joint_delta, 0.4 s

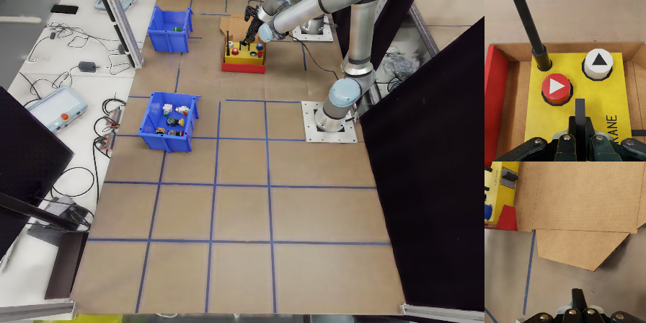R joints 9 -99 145 -90 -73 -91, 222 -432 66, 19 71 -67, 12 -70 -71, 0. L joints -133 -112 -113 -21 109 -37, 427 -91 98, 49 -1 -87, -4 -100 -1, 10. Camera 465 1133 1020, -3 -46 -89, -100 -1 3

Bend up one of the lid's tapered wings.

L519519470520493518490
